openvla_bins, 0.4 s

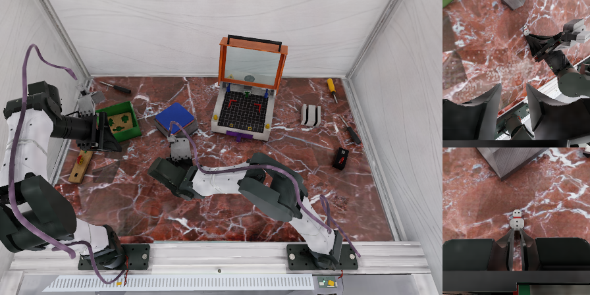R -134 64 933, -12 -43 89, 99 -11 8, 9. L -313 -4 766, 54 9 84, 84 -2 -54, 38. Camera 857, 1 -51 -86

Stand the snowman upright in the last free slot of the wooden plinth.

100 113 84 129 68 95 0 143 136 155 93 167 101 111
